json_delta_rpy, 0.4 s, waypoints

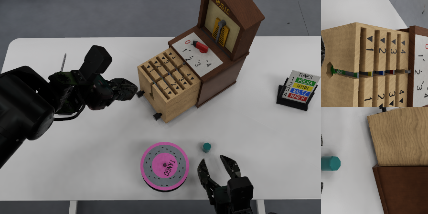R 369 -148 43, 87 17 -47, 19 -98 0, 47. L 550 79 134, 43 -61 -67, -82 -58 0, 0. Camera 139 -4 858, 44 1 -90, 0 -100 -1

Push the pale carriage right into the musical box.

{"right": {"position": {"x": 11.6, "y": 2.9, "z": -9.9}, "rotation": {"roll": -0.1, "pitch": 0.3, "yaw": 0.1}, "grip": 0.51}, "left": {"position": {"x": 8.8, "y": -14.4, "z": 0.2}, "rotation": {"roll": -0.1, "pitch": -0.3, "yaw": 0.5}}}
